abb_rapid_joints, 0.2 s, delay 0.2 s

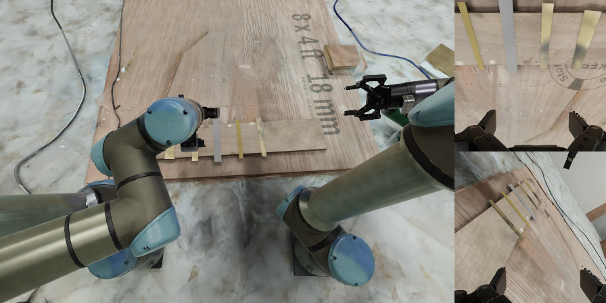R joints 39 -73 101 -66 -47 -32, 485 -399 207, 18 88 -44, 56 28 78, 87. L joints 25 -115 130 -120 -58 -63, 403 107 254, 58 4 -82, -6 100 1, 87. Camera 73 0 775, 36 1 -93, 2 -100 -1
T_ROB_R: MoveAbsJ [38.8,-73.3,100.9,-66.2,-46.6,-31.5], vmax, fine, tool0;
T_ROB_R: g_MoveTo 86.8;
T_ROB_L: MoveAbsJ [25.4,-115.1,130.0,-120.4,-57.6,-62.7], vmax, fine, tool0;
T_ROB_L: g_MoveTo 87.5;

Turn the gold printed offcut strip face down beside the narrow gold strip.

T_ROB_R: g_MoveTo 87.3;
T_ROB_L: MoveAbsJ [27.3,-120.8,131.4,-117.2,-58.5,-60.2], vmax, fine, tool0;
T_ROB_L: g_MoveTo 87.6;
